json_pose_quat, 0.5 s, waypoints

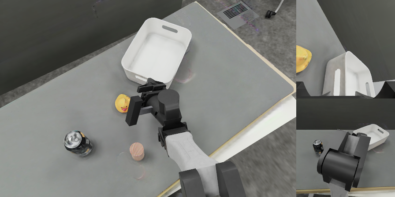R 356 -290 104, 90 -32 -31, 10 -54 83, 48. Camera 149 -1 759, 25 -34 -91, -81 -58 -1
{"arm": {"position": [0.356, -0.290, 0.104], "rotation": [0.379, 0.757, 0.290, 0.446], "gripper": 0.048}}

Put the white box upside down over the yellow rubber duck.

{"arm": {"position": [0.404, -0.336, 0.087], "rotation": [0.403, 0.751, 0.304, 0.426]}}
